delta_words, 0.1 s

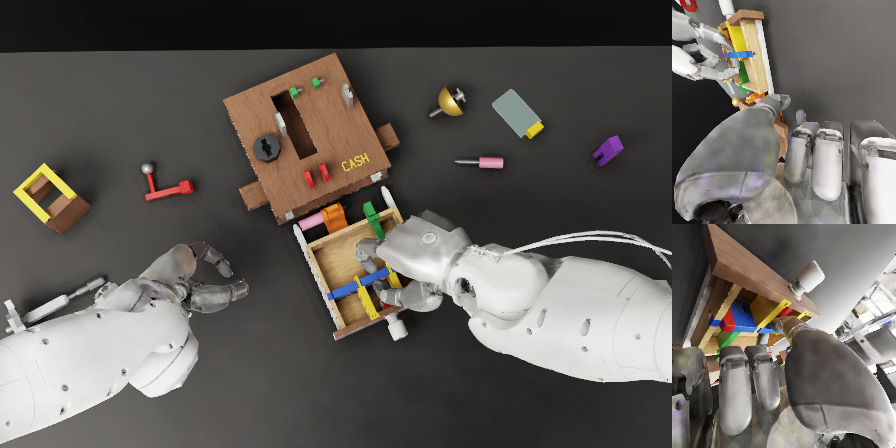R 48 983 159, -38 92 -10, 36 4 -93, 8, tips -45 -83 191, -41 -97 189, -23 -75 100, -5 -78 94, 15 -85 83. L -131 974 156, 61 79 1, -65 50 57, 20, tips -40 83 194, -39 110 193, -17 77 102, 2 78 96, 21 80 84. Camera 1026, 0 97 23, 100 0 0

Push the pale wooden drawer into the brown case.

R left 1 away 3 tipaway 0 close 8t500500500i500499500 L right 0 open 2t500500500i500500500m500500500l500500500
